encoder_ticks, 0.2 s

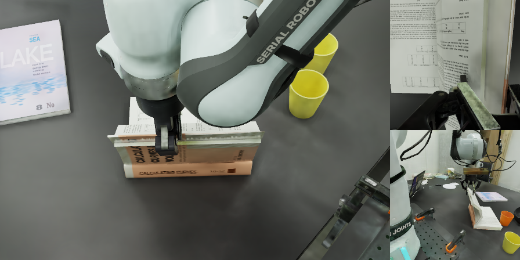R joints -31 23 41 -135 -41 147 -2, 489 97 178, 2 -10 -99, -71 70 -9, 40. Camera 152 389 823, 40 -42 -81, -72 -70 0
1698,2313,2514,515,1577,3715,2026,40

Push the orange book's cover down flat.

1869,2292,2415,485,1321,3719,2327,65
